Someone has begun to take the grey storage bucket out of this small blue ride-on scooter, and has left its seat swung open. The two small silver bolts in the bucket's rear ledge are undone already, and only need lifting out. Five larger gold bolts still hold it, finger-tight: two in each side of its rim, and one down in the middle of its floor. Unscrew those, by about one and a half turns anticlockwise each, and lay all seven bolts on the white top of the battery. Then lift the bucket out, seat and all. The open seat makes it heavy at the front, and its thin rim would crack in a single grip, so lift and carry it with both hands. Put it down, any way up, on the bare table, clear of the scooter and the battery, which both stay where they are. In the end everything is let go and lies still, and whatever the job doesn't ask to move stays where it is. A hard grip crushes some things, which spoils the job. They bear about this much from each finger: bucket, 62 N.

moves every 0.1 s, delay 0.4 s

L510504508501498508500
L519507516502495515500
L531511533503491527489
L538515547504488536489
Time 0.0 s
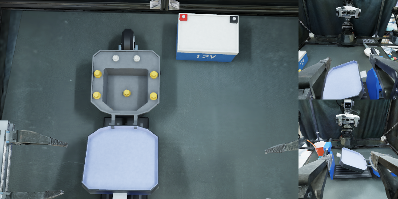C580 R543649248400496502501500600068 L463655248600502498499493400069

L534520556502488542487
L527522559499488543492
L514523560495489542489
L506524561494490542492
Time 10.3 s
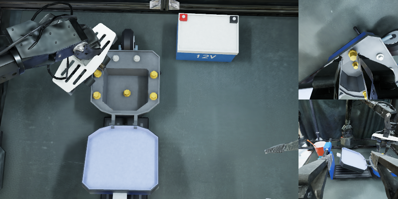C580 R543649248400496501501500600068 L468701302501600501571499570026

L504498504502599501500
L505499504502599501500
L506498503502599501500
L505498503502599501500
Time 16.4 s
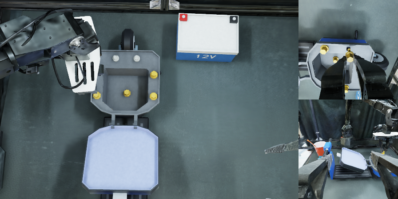C580 R543649248400496501501500600068 L468697304501600502491498600011

L512479502503521498490
L524476505506540495490
L534484507510555493490
L538493508512559493490
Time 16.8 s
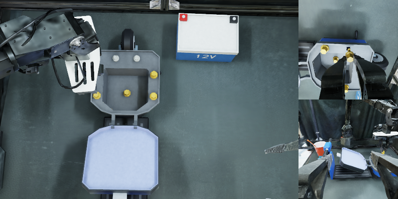C580 R543649248400496501501500600068 L468696304500600502491498600011

L540501508514561495490
L541503509516561497490
L543503511519560498490
L544504512521559498490
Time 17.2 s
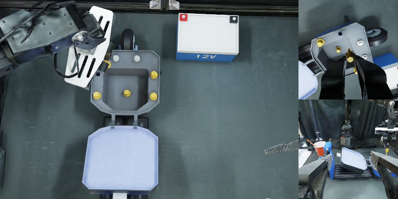C580 R543649248400496501501500600068 L476688305509599507540489591011

L547503518525557498490
L550503522527556498490
L557505531530552497490
L562506538532548496490
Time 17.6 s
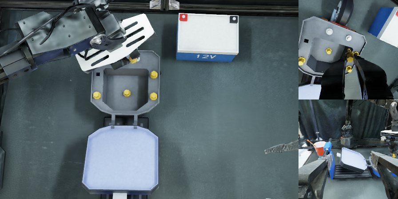C580 R543649248400496501501500600068 L491688308524596514590473533011

L564507545534542496490
L565506548534537495490
L555512543530529495490
L545518538525522496490
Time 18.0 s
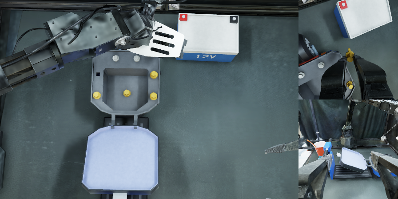C580 R543649248400496501501500600068 L509689314540589521586471458011

L525520526515512497490
L511518517508504497490
L502508511503500498490
L499504508
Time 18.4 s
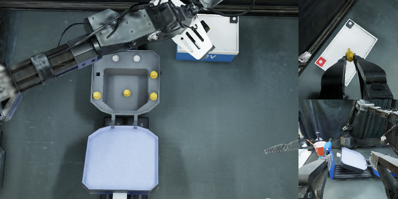C580 R543649248400496501501500600068 L530694327557577529555491417011

L498503505
L498501505
L497500506
L498501505
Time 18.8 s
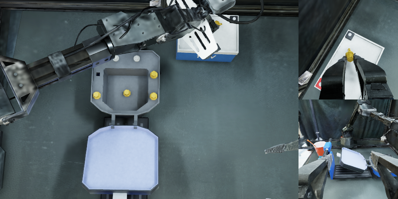C580 R543649248400496501501500600068 L536699330561572532548497413011

L498500505
L498501504
L499500502
hold
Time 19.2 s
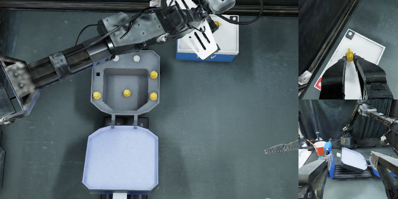C580 R543649248400496501501500600068 L536700330561572532548498413011

hold
hold
hold
hold
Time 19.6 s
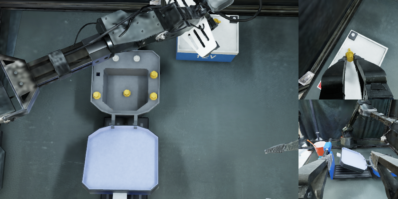C580 R543649248400496501501500600068 L535700332562572533549498413011

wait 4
L500499501500500499514
L500500500500500500513
L499499501500500500511
hold
hold
hold
